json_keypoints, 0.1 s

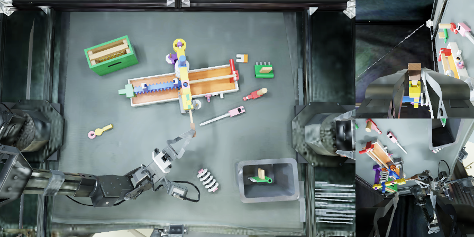R -4 -301 330, -1 68 -73, -99 12 12, 53. L -3 -39 152, 63 -78 -1, -1 0 -100, 17. Camera -5 -7 717, 7 1 -100, 1 -100 0
{"right": {"points": [-3.2, -382.2, 418.1, 31.8, -305.0, 325.7, -40.5, -296.2, 334.7]}, "left": {"points": [-78.3, 55.1, 152.6, -3.3, -38.4, 133.1, -3.1, -38.6, 170.3]}}

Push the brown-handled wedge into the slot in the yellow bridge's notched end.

{"right": {"points": [-3.1, -382.2, 418.1, 32.2, -305.0, 325.6, -40.9, -296.2, 334.7]}, "left": {"points": [-74.4, 56.1, 153.5, 0.6, -37.5, 142.6, 0.7, -37.6, 162.6]}}
